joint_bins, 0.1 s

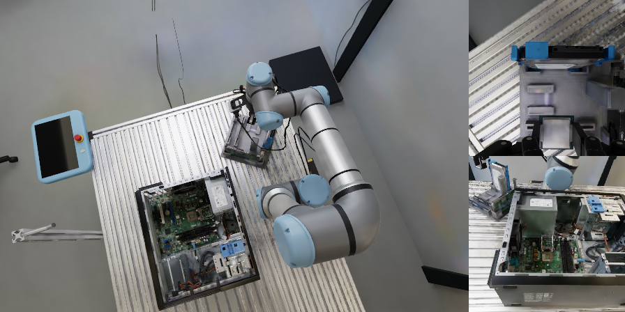R joints -6 -108 126 -107 -89 -61, 105 -350 184, 0 1 -100, 58 82 0, 37. Camera 317 59 1254, -8 -25 -96, -95 31 0

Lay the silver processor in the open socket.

142 123 128 133 128 135 0
